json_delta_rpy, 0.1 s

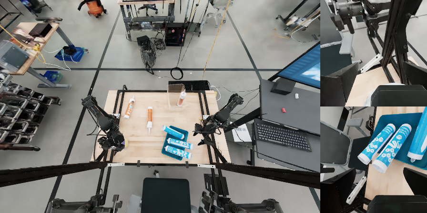R -185 -267 205, -49 48 -73, 86 13 -50, 79. L -280 360 222, -76 27 -59, 34 94 0, 77. Camera -296 -1 1031, 42 1 -91, 1 -100 -1

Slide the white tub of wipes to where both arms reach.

{"right": {"grip": 1.00}, "left": {"position": {"x": 5.5, "y": 4.9, "z": 0.5}, "rotation": {"roll": -0.9, "pitch": -1.9, "yaw": -3.8}}}
